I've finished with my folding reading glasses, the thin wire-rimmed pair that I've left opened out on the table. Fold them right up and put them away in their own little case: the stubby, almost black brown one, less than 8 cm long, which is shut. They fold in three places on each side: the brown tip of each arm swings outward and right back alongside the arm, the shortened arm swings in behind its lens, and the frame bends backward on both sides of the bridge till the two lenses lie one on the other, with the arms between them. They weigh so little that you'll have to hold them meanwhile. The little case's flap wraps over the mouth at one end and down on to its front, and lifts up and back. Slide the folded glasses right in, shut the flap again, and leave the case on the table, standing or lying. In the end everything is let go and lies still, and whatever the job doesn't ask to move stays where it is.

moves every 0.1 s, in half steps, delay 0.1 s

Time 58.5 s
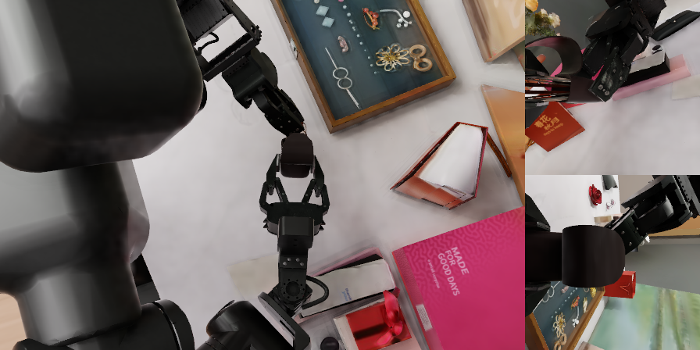C579 R511756308505521598600500495049e447713202 L512743316563555444503569572021e432680413

L497512489
L497512489
L497512491
L497508495
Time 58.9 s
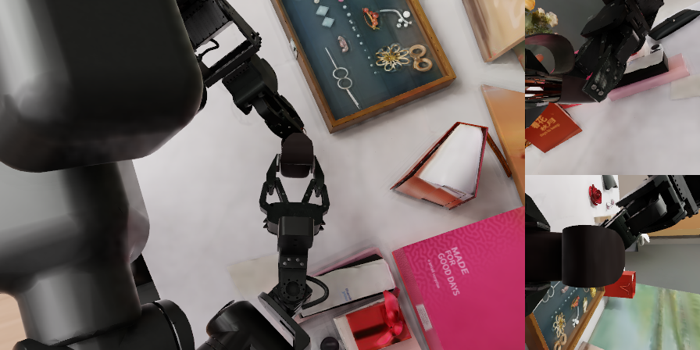C579 R511756308505521598600500495049e447713202 L511745314563555444503569572021e433682412

L499504497
hold
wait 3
L498502499499500502514
L498502499499500502511
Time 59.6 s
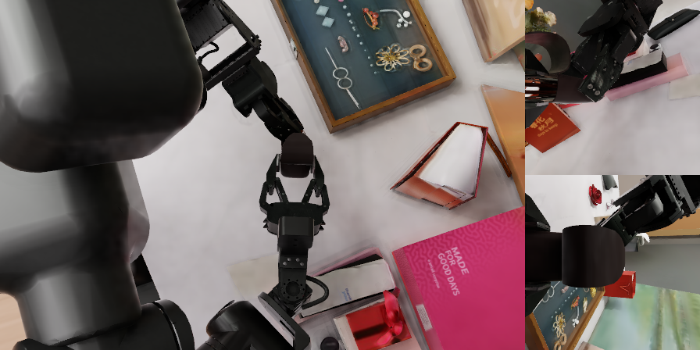C579 R511756308505521598600500495049e447713202 L511746314562555444503569572021e433682412

L500500500500500500509
hold
hold
hold
